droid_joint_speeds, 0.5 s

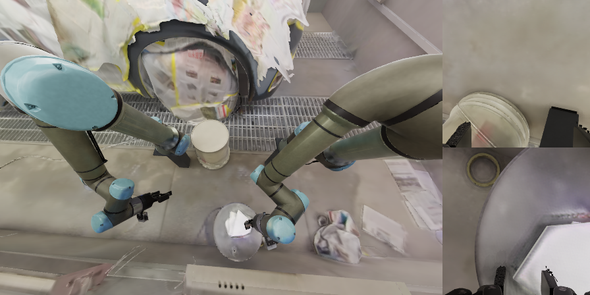R joints 225 -69 129 -156 -93 118, -415 -149 377, -3 10 -99, -30 95 11, 34. L joints 244 -73 135 -120 -85 150, -297 366 363, 43 -30 -85, 1 94 -33, 88. Camera -352 5 1147, 43 4 -90, 5 -100 -2

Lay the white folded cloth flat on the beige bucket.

[0.00, 0.04, 0.00, -0.04, 0.00, 0.00, 0.62, 0.00, 0.00, 0.00, 0.00, 0.00, 0.00, 0.00]
